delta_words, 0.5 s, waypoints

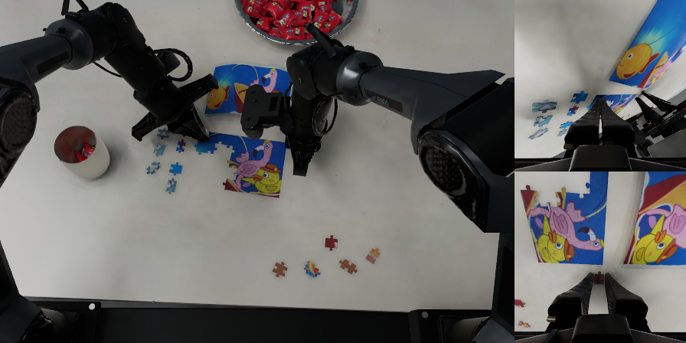R 76 692 314, 1 100 -2, 15 2 99, 21. L -93 688 333, 55 80 -24, 82 -46 34, 0. Camera 704, 0 93 36, 100 0 0

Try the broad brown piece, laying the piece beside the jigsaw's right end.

R left 9 up 34 near 52 ccw 19 open 9 L left 2 down 5 tipaway 1 tipleft 1
